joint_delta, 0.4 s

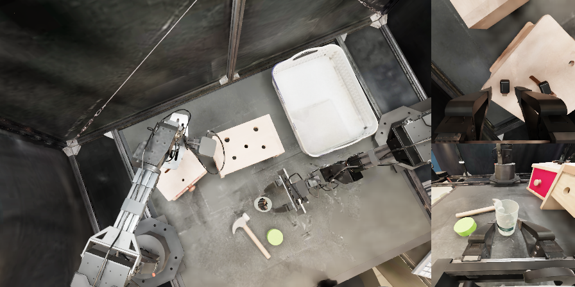R joints 0 31 36 0 -52 0, -6 69 38, -2 97 -25, 100 2 0, 46. L joints 48 -3 21 2 70 84, 263 251 133, 2 -1 -100, -83 55 -2, 31. Camera 77 207 1058, 15 -7 -99, -40 -92 0

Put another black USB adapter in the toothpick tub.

R501498503505508498455 L503513503499500495501
